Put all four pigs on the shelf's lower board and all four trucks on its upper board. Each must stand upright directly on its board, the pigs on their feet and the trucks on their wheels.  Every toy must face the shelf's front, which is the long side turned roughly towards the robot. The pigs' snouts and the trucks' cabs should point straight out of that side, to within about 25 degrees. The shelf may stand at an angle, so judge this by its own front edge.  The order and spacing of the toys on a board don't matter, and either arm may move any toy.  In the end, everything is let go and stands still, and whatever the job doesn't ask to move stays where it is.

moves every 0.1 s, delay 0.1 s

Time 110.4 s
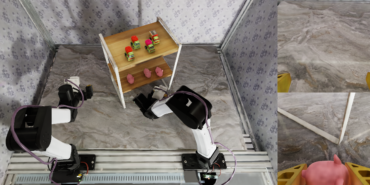C560 R535709368546537581587499451043 L421695372499545589600497503093

hold
R500499500500500500506
R497499494
R494498489
R492497483
R489495479
R487494477
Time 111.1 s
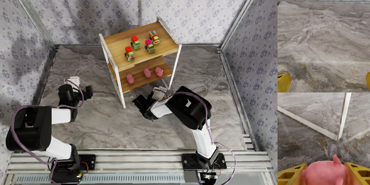C560 R534710366546538581587499451042 L421695372499545589600497503093

R489493476
R490492475
R491492473
R491490471
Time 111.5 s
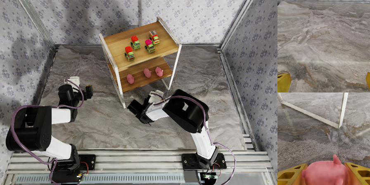C560 R529709360544538581588500452042 L421695372499545589600497503093

R492488469500501498500
R502484475500502497500
R512481482500502497500
R529472496501505496500
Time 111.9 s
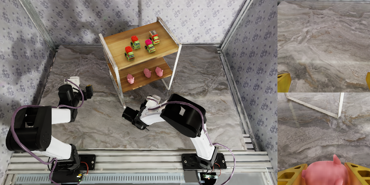C560 R525708352544540581588500452042 L421695372499545589600497503093

R540462506503508497500
R548462512503509497500
R551468516502510495500
R536479509501506493500
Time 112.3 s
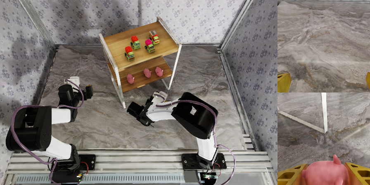C560 R537699355550539577583502444042 L421695372499545589600497503093

R522492507501503495500
R516500505501502496500
R513508504501502497500
R510513503501502498500
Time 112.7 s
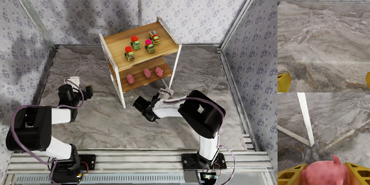C560 R542699357554539575581500442042 L421695372499545589600497503093

R507517502
R507519500500501497500
R507515499500501497500
R507511500
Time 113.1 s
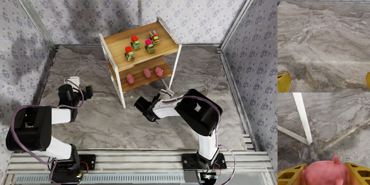C560 R542703358554539575581501441042 L421695372499545589600497503093

R506511499
R507512499500501497500
R507513498500501497500
R507513498500501497500
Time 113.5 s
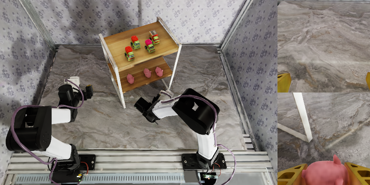C560 R542706358554539575581501441042 L421695372499545589600497503093

R507510498500501497500
R507507498500501497500
R508504498500501497500
R508504498500501497500
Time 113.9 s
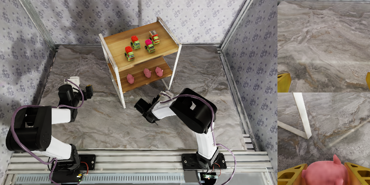C560 R542708358554539575581502441042 L421695372499545589600497503093

R507503498500501497500
R504501499500501497500
R502499500
R502498500
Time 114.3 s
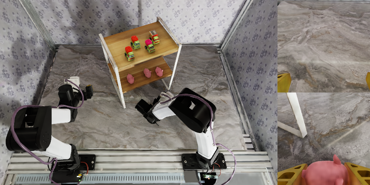C560 R544709358555538574580500441042 L421695372499545589600497503093

R501498500
hold
hold
hold
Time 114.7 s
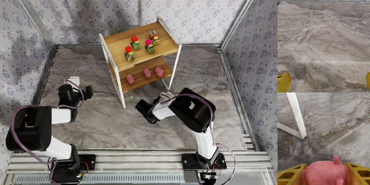C560 R544709358555537574580499440042 L421695372499545589600497503093

hold
R500499500499500500525
R500499500500500500525
R499499500500500500514
hold
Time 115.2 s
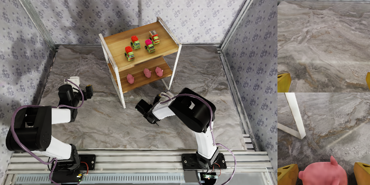C560 R544709358556537574580499440066 L421695372499545589600497503093

hold
hold
R497490499
R495480497
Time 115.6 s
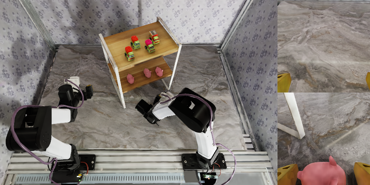C560 R545709357556537574580498440066 L421695372499545589600497503093

R493471495499496502500
R492462494499493504500
R492466494496486506500
R493481492491479505500
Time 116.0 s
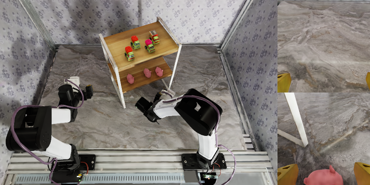C560 R544701357555537575581500441066 L421695372499545589600497503093

R493495493488471504500
R488499499487466506500
R485496503489461508500
R483491505491456509500
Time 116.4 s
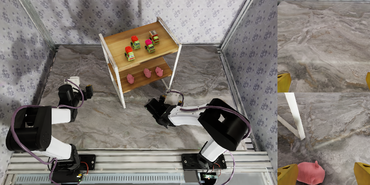C560 R548699353538548579591493460066 L421695372499545589600497503093

R482490503494452508500
R480488501497448507500
R479488500501448507500
R478486498504448507500
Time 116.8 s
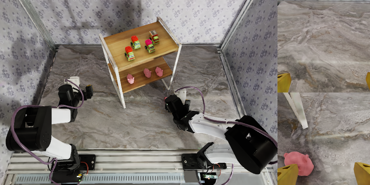C560 R553700352509560579600494493066 L421695372499545589600497503093

R477484497507448507495
R476481496510449508495
R476479496513449509500
R475478494515449510500
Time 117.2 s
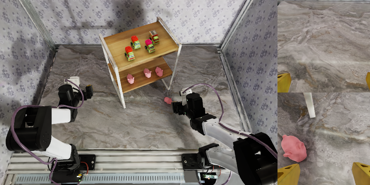C560 R557701351481565574596499526062 L421695372499545589600497503093

R475477493518449511500
R476478491519449511500
R476477492519454511495
R477471496520459512495
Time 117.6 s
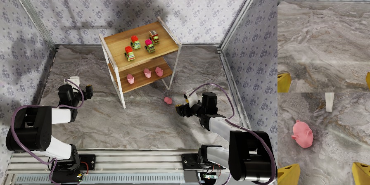C560 R558703348453561563583506556060 L421695372499545589600497503093

R476470498519468510500
R479474497516476508500
R481478495513483507500
R485480498511487506500
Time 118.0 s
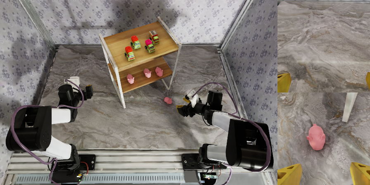C560 R556700348437554556568505573057 L421695372499545589600497503093

R487481500510490506500
R488482500509491506500
R490483501508492505500
R492485502508493504500
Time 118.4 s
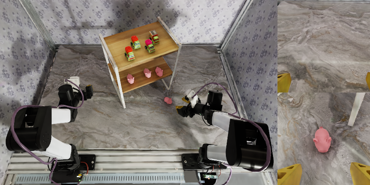C560 R554699347433551554564504577057 L421695372499545589600497503093

R494487503507495503500
R496490502505497502500
R498494502503499501500
R499496501
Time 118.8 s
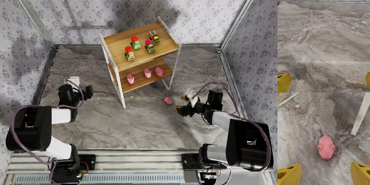C560 R552696347428546553560502580057 L421695372499545589600497503093

R500498501
hold
hold
hold
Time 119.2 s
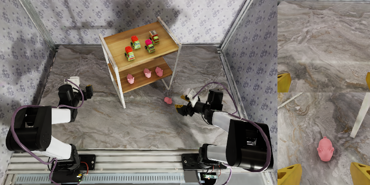C560 R552696348428545553560500580057 L421695372499545589600497503093

hold
hold
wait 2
R493506505
R486510511499499500500
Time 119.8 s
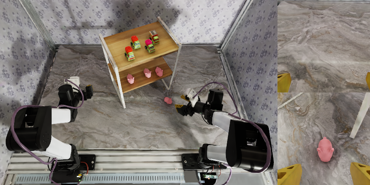C560 R552695348428545554560500580057 L421695372499545589600497503093

R481517515
R481522516
R488514515
R491511515502502499500
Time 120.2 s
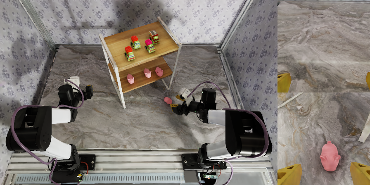C560 R546700350426545550557503582057 L421695372499545589600497503093

R493512514502502499500
R494514511
R494513510
R495510510
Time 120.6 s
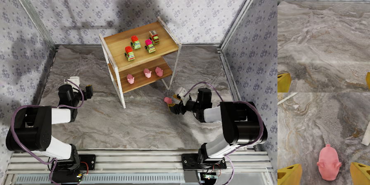C560 R544703353427545551558502582057 L421695372499545589600497503093

R495511509
R496510507
R496510507
R496511507
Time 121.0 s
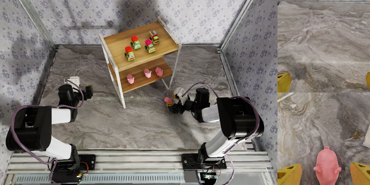C560 R542705354427544552558501581057 L421695372499545589600497503093

R496513506
R497511505
R498508504
R499506504
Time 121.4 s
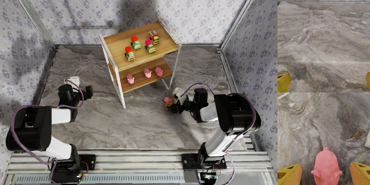C560 R541706355427544552558501581057 L421695372499545589600497503093

R499507503
R499508502
R499507501
R500504500
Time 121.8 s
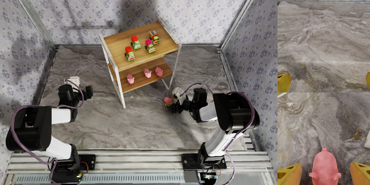C560 R541707356427545552559501581057 L421695372499545589600497503093

hold
hold
hold
hold
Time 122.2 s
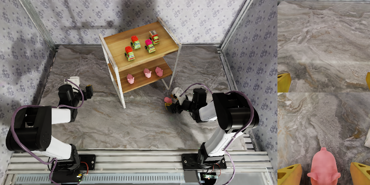C560 R541708356428545553559500581057 L421695372499545589600497503093

R500500499499500500495
R500500499499500500495
R500500499499500500493
R500500499499500500493
R500500500499500500493
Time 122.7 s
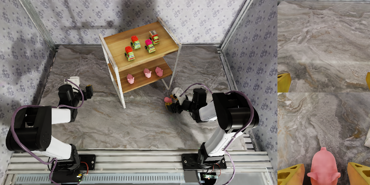C560 R541708356428545553559500581047 L421695372499545589600497503093

R500500499499500500493
R500501499499500500493
R500501498499500500493
R500501498499500500493
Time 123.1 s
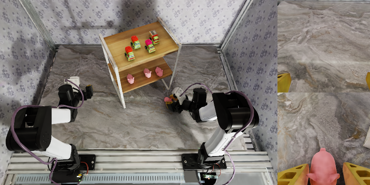C560 R541708357428545553559500581038 L421695372499545589600497503093

R500501498499500500493
R500501499499500500493
R500501499500500500493
R500500499500500500493
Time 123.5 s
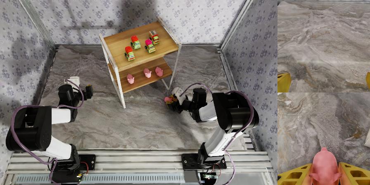C560 R541708356428545552559501581027 L421695372499545589600497503093

R500500499500500500493
R500500499500500500493
R500500499500500500493
R500500499500500500495
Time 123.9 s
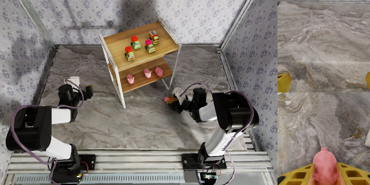C560 R541708356428545552559501581022 L421695372499545589600497503093

R500500499500500500495
R501491499500500500506
R501481498
R502468498500503500500
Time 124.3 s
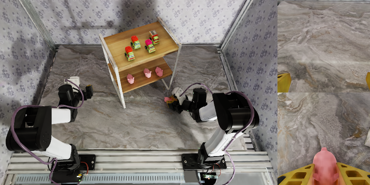C560 R541707356428546552559501581022 L421695372499545589600497503093

R503460499501506500500
R500462498499514501500
R497467497498520501500
R488469494497524502500
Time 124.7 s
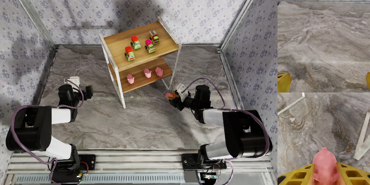C560 R539690356432541560565497576022 L421695372499545589600497503093

R484470491495526502500
R479468491495527502500
R477464494496527502500
R475458499498527501500
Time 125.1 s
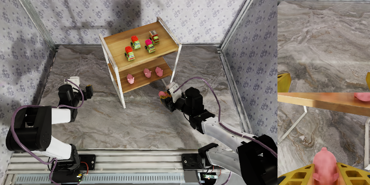C560 R528681349439541568574499568022 L421695372499545589600497503093

R475452502501528501500
R481456503502527501500
R486463504502526501500
R494476507501523499500
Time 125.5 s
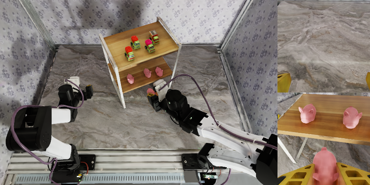C560 R514666345448539576583501556022 L421695372499545589600497503093

R497484506500520498500
R503490508501515499500
R506493508501511499500
R508496509501508499500
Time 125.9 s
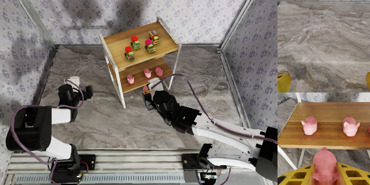C560 R511661344459540582589500545022 L421695372499545589600497503093

R505495508501506500500
R502493507502505500500
R501492507502504501500
R501493506502503501500
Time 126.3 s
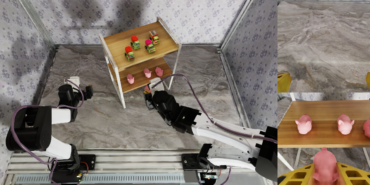C560 R512661345463540584591499541022 L421695372499545589600497503093

R501496504
R501498503
R500498502
R499498501
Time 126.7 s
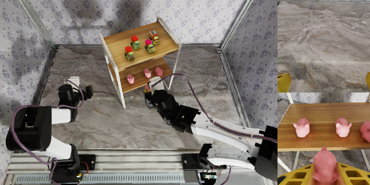C560 R512661346464540585592499540022 L421695372499545589600497503093

R499498501
R499498501
R499498501
R499498500
R499498500
R499498500
R499498500
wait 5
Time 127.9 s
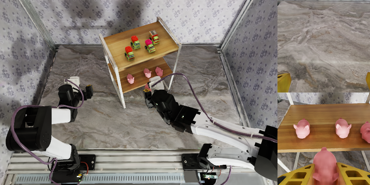C560 R512660346464539585592499539022 L421695372499545589600497503093

hold
R496501508
R492502515
R485504527
R483505534
R483504530
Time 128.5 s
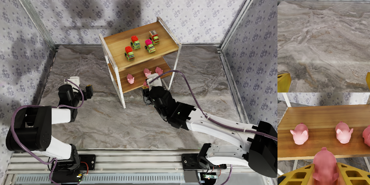C560 R510661352466539585593499537022 L421695372499545589600497503093

R484502526
R485501521501497500500
R486501520501497500500
R489503516500497499500
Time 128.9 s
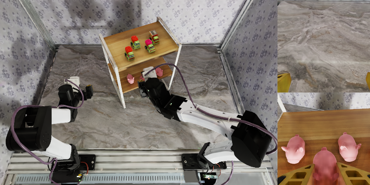C560 R506662361466539586593500537022 L421695372499545589600497503093

R492505513500497499500
R493506511500497499500
R493507509500497499500
R493507508500497499500
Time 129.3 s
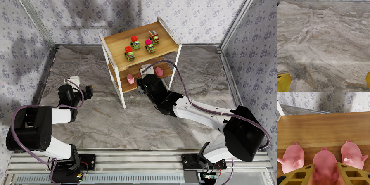C560 R504663365466539586593500537022 L421695372499545589600497503093

R495507506
R496509505
R497509504
R497509503
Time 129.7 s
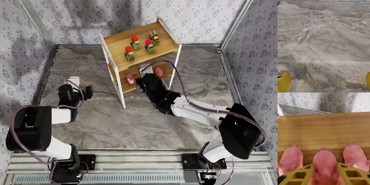C560 R503664367466538586593500537022 L421695372499545589600497503093

R498509501499498498500
R499508501499498498500
R499508500499498498500
R499508500499497498500
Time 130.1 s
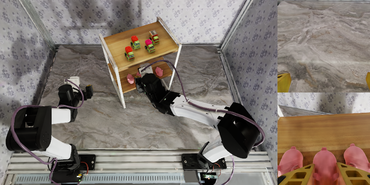C560 R502664367466537586593500537022 L421695372499545589600497503093

R499508500499498498500
R500507500
R501506499
R501504499
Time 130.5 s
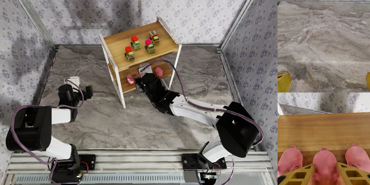C560 R502665367465538585592500538022 L421695372499545589600497503093

R502504499
R502504499
R502504499
R502503499
hold
